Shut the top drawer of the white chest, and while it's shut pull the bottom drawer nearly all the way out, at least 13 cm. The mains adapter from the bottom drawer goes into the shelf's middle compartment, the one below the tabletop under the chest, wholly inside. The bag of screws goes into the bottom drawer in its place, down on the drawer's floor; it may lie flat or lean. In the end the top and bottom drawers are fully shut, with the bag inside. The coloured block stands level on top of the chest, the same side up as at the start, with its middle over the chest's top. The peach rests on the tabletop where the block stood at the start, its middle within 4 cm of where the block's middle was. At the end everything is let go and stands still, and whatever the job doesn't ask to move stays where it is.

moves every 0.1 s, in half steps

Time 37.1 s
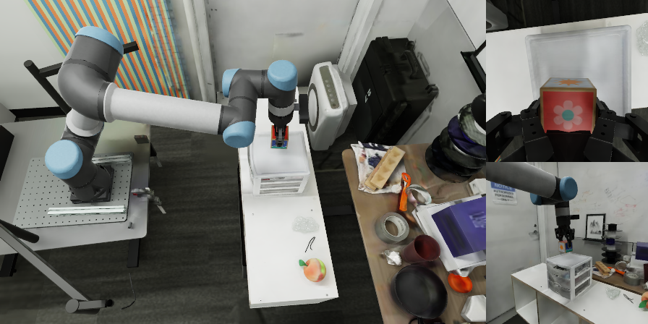C563 R528725387506600499495499400054

R505542452
R501542487
R500530494
R500520497
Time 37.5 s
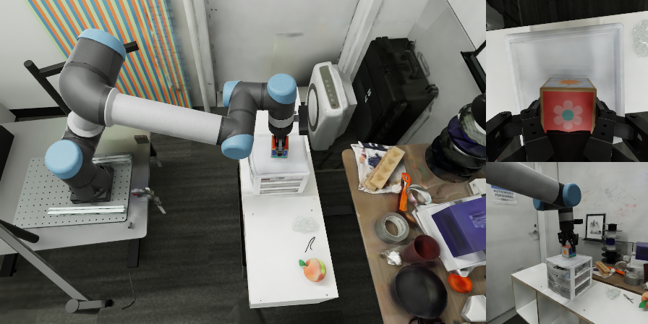C563 R528731383507600499495499400054

R500518497
R500514497
R500512500
R501506499501500501531
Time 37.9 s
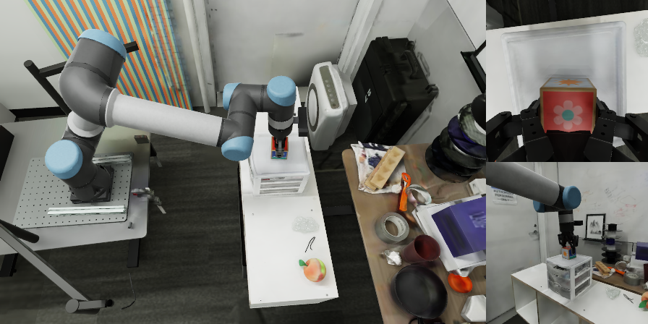C563 R528733383507600499495499400054

R501504499501500501531
R501502499501500501531
R500504500500500500522
R500502500500500500510
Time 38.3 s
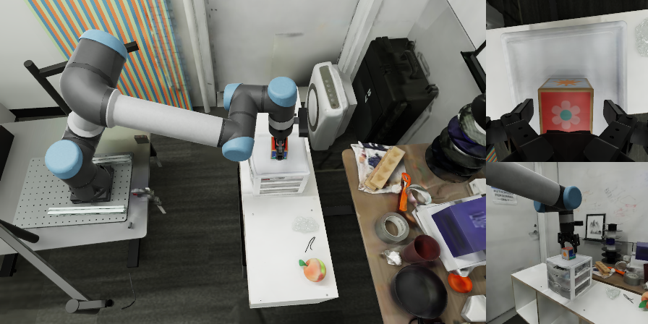C563 R528733383506600499495500400085

hold
hold
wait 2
R500468500
R500438500
